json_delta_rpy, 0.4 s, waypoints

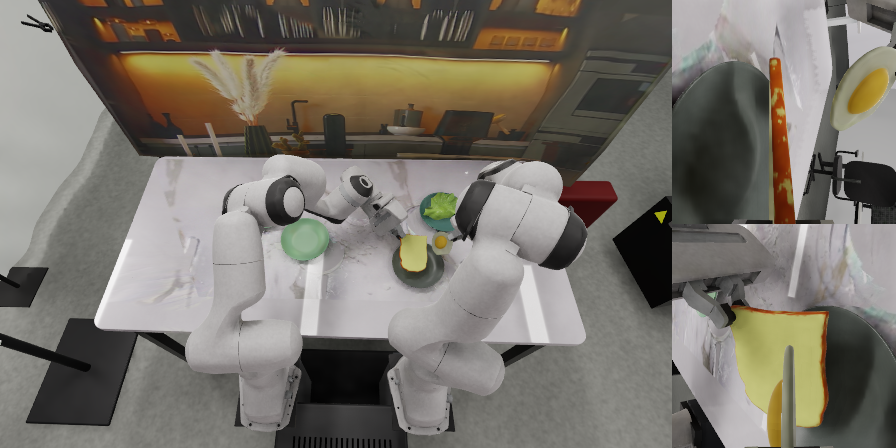R 401 -350 145, -19 76 -62, 15 -60 -78, 4. L 435 -188 97, -67 -64 -38, -25 -28 93, 8. Camera -199 -8 1183, 53 3 -85, 2 -100 -2

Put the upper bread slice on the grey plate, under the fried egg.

{"right": {"position": {"x": 0.0, "y": 0.0, "z": 0.1}, "grip": 0.01}, "left": {"position": {"x": -6.3, "y": -4.9, "z": -18.2}, "rotation": {"roll": 0.0, "pitch": -1.5, "yaw": 0.7}}}
